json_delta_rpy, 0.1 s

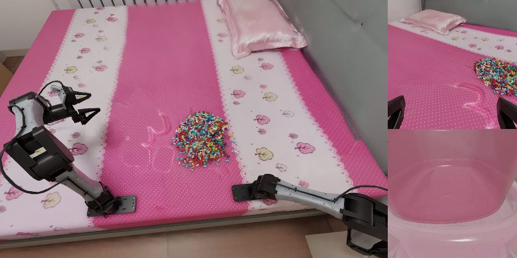R -342 -839 93, -54 -84 1, -84 54 -2, 84. L 353 340 337, 52 -82 -24, -85 -53 0, 97. Camera -183 -38 919, 53 -3 -85, -9 -100 -2

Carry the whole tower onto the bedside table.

{"right": {"position": {"x": 0.0, "y": 0.2, "z": -0.9}, "rotation": {"roll": 0.3, "pitch": -0.1, "yaw": 0.0}, "grip": 0.81}, "left": {"grip": 1.00}}
